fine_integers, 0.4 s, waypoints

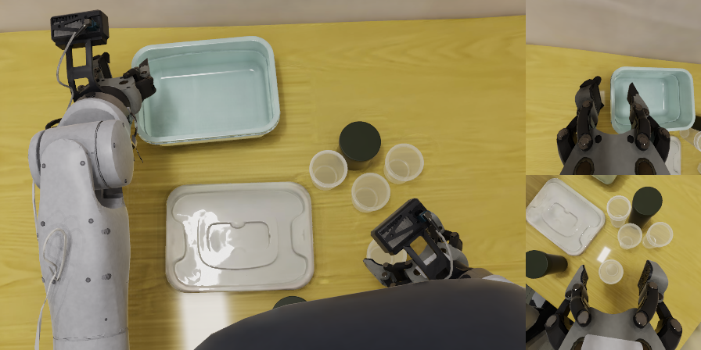R 288 -167 105, 59 37 -72, 53 -85 0, 92. L 580 174 125, 72 -12 -69, -3 -99 14, 43. Camera 186 29 1008, 24 -3 -97, -13 -99 0
28817,-16686,10497,-26273,-7521,-10714,9228,58040,17401,12547,27597,375,11699,4293

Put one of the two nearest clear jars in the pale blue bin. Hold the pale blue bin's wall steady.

28124,-16382,9375,-26284,-7539,-10631,9235,58406,17094,11760,27567,396,11687,4193
